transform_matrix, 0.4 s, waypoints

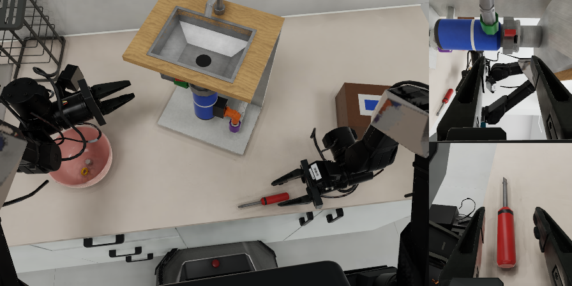R 237 -156 44, -9 96 -26, 100 9 2, 42. L 452 150 193, 31 -95 -3, 2 -2 100, 37. Camera 54 20 763, 41 -6 -91, -14 -99 0
right matrix: -0.039 0.995 -0.087 0.237 0.257 0.094 0.962 -0.156 0.966 0.015 -0.260 0.044; gripper: 0.042
left matrix: 0.950 0.021 0.313 0.452 0.313 -0.023 -0.949 0.150 -0.013 1.000 -0.028 0.193; gripper: 0.037

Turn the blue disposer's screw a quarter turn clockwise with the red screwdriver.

right matrix: -0.025 0.996 -0.089 0.236 0.260 0.092 0.961 -0.155 0.965 0.001 -0.261 0.023
